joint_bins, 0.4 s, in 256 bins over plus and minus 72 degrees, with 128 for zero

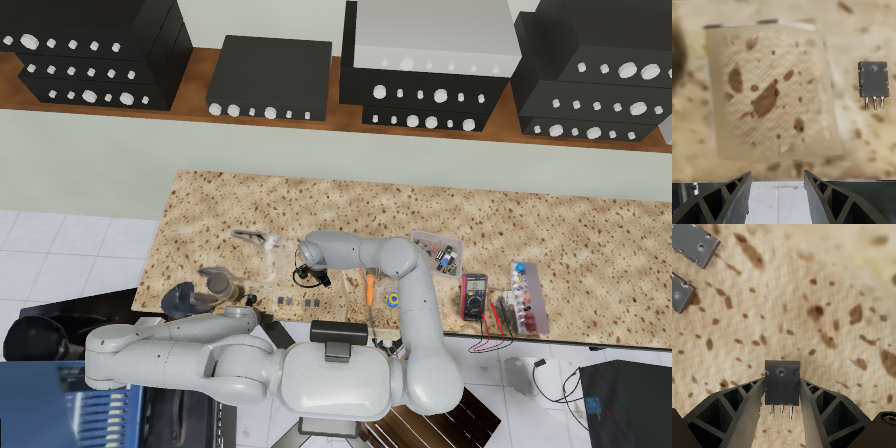R joints -1 -95 -39 -69 38 29 48, 380 76 38, 1 -1 -100, 83 56 1, 18. L joints 103 1 -47 -134 -100 10 44, 223 276 38, 34 0 -94, 0 -100 0, 28. Camera -89 15 1324, 48 1 -88, 6 -100 2

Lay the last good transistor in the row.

117 136 145 126 216 178 49 45 128 128 128 128 128 128 128 87
